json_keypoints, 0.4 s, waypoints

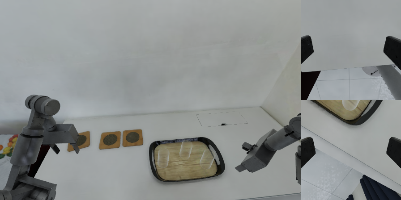R 398 -425 282, 23 1 -97, 62 -77 14, 94. L 483 416 242, 1 -3 -100, 0 -100 3, 94. Base. Head 0 37. Camera 56 -2 884, 80 -1 -60, -1 -100 0
{"right": {"points": [370.6, -426.0, 398.8, 362.7, -380.5, 274.2, 433.2, -468.8, 289.7]}, "left": {"points": [481.1, 419.0, 361.9, 482.6, 358.7, 243.6, 482.5, 472.5, 240.3]}, "base": [0.0, 0.0, 0.000], "head": [0.000, 0.652]}

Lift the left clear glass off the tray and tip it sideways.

{"right": {"points": [370.6, -426.0, 398.8, 362.8, -380.5, 274.2, 433.1, -468.9, 289.6]}, "left": {"points": [481.2, 419.1, 362.0, 482.8, 358.8, 243.7, 482.7, 472.5, 240.4]}, "base": [19.4, -7.6, 0.000]}
